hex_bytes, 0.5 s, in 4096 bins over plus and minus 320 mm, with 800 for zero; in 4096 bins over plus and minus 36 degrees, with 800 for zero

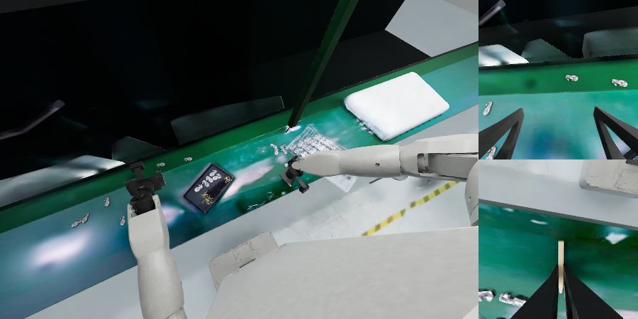R 275 863 323, 1 100 1, -82 1 -57, 6. L -395 706 274, -40 60 69, 90 14 41, 89. Base. Head -25 62. Camera 875, 2 89 46, 100 -2 0

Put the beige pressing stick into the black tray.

8358697CB7B38347E5FE180080080080080080001A800800800800800
